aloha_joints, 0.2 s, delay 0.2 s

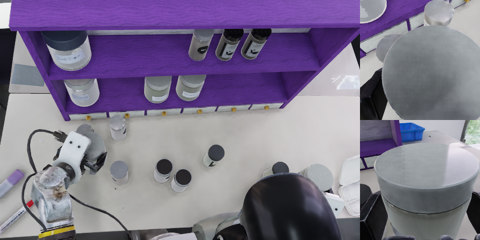R joints 61 -10 -10 -36 24 -18 -1, 139 -277 94, 92 -33 -20, -33 -94 0, 70. L joints 12 68 24 -4 -40 31 -50, 269 291 104, 67 -42 -61, -53 -85 0, 70. Camera 13 201 859, 38 -17 -91, -12 -98 13
[0.202, 1.178, 0.413, -0.067, -0.701, 0.546, -0.877, 0.87, 1.058, -0.179, -0.180, -0.634, 0.418, -0.306, -0.012, 0.86]

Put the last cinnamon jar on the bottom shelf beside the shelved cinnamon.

[0.224, 1.121, 0.412, -0.005, -0.662, 0.432, -0.918, 0.80, 1.031, -0.246, -0.253, -0.657, 0.495, -0.267, -0.003, 0.36]
